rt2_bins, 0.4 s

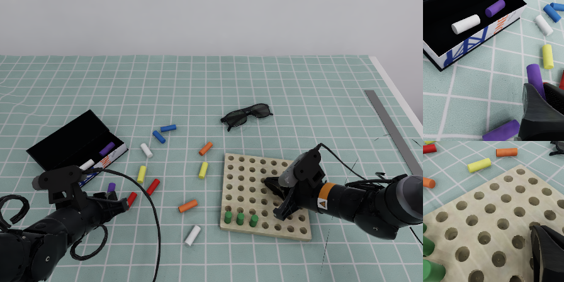R 331 -113 25, 58 60 -55, 72 -70 -1, 0. L 288 229 43, 73 -15 -67, 6 -96 28, 12. Camera 25 32 554, 63 -2 -78, -2 -100 2

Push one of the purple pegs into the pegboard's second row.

0 128 128 128 128 128 128 255 127 85 137 86 161 141 255
